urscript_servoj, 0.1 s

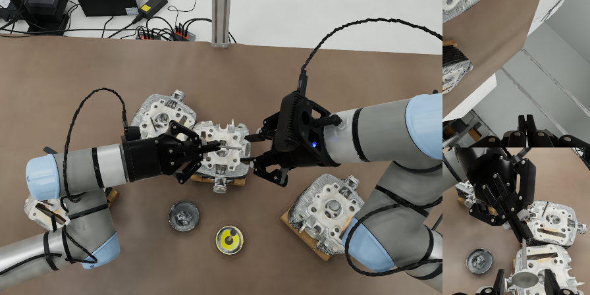R joints 43 -64 117 -56 120 1, 426 -89 343, 20 65 -74, 98 -19 9, 44. L joints -31 -123 -88 -182 -95 -152, 442 -19 316, 33 -92 -19, 70 10 70, 6. Camera 210 -29 846, 40 -1 -92, 4 -100 3
servoj([0.7536, -1.1224, 2.0465, -0.9772, 2.0940, 0.0240]) # right
rq_move(127) # right
servoj([-0.5349, -2.1412, -1.5437, -3.1702, -1.6627, -2.6599]) # left
rq_move(239) # left

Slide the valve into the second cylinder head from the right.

rq_move(139) # right
rq_move(255) # left
